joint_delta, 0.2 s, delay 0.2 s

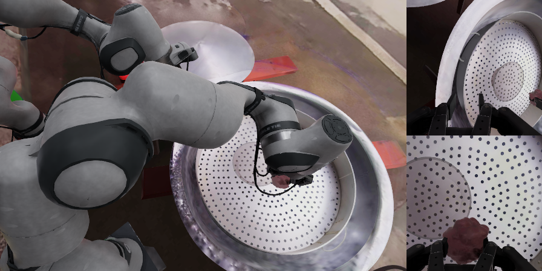R joints 32 29 -52 -114 31 128 -61, 580 -464 180, 1 2 -100, 42 -91 -1, 53. L joints -33 3 -3 -129 -26 155 -46, 496 -87 285, 22 -39 -89, 45 -77 45, 41. Camera 227 -464 902, 31 37 -88, 77 -64 0

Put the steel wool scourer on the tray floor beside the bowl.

R418537535527508510448460 L500500500500500500500499
